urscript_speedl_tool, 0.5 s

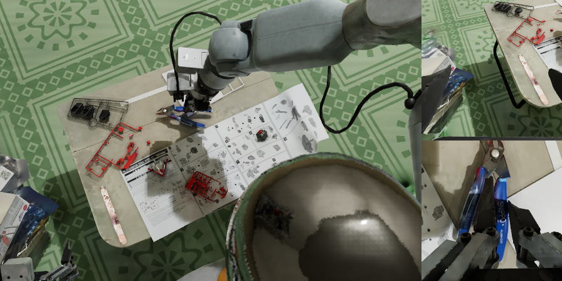R -57 1133 475, -34 94 0, -3 -1 100, 13. L -312 984 141, -5 60 80, 100 -3 8, 92. Camera 1160, 0 94 33, 100 0 0

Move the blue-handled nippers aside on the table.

speedl(in_tool([0.016, -0.051, 0.011, -0.04, 0.00, 0.11]), a=5) # right
rq_move(255) # right
speedl(in_tool([0.000, 0.000, 0.000, 0.00, 0.00, 0.00]), a=5) # left
rq_move(0) # left
